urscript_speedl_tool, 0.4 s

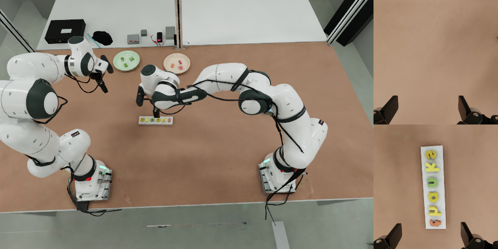R -167 1061 625, 0 100 -1, 4 1 100, 89. L -506 1012 762, 0 100 0, 55 0 -84, 89. Camera 1197, 0 89 45, 100 0 0

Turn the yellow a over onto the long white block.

speedl(in_tool([0.000, 0.000, -0.001, 0.00, 0.00, 0.00]), a=5) # right
rq_move(0) # right
speedl(in_tool([0.000, 0.000, 0.000, 0.00, 0.00, 0.00]), a=5) # left
rq_move(1) # left
